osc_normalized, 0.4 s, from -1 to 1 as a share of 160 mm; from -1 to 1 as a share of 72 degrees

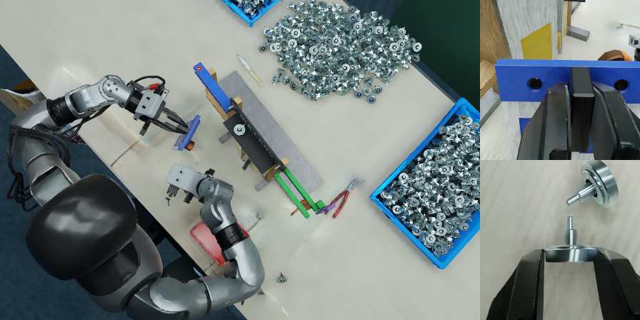R 178 38 13, -21 52 -83, 93 37 0, 24. L 254 114 149, 31 -87 -37, -94 -34 0, 10. Camera 201 -133 1013, 11 12 -99, 72 -69 0

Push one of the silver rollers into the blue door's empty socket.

[0.019, -0.043, 0.195, 0.081, 0.013, -0.061, 1.00, 0.000, 0.000, 0.000, 0.000, 0.000, 0.000, 1.00]
